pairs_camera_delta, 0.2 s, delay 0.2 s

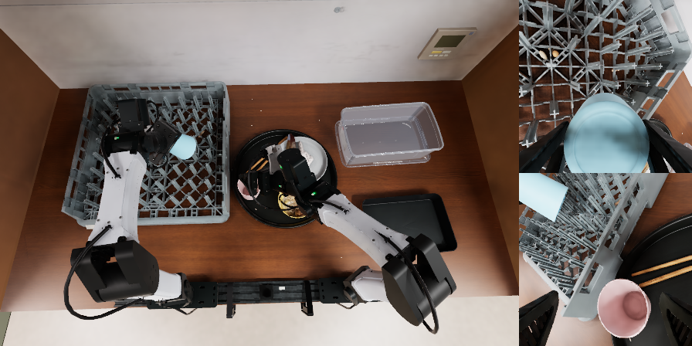R -14 1 811, -68 -19 71, 73 -28 62, 92. L -261 -93 801, 5 -16 99, 61 -78 -16, 62. Camera 919, 0 -36 -93

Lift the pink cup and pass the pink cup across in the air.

R: position x=-21 y=+9 z=+27 rotation rx=+12.6 ry=+14.2 rz=-29.5 grip=+1 | L: position x=-68 y=-6 z=+5 rotation rx=-1.7 ry=-27.1 rz=+4.8 grip=-41
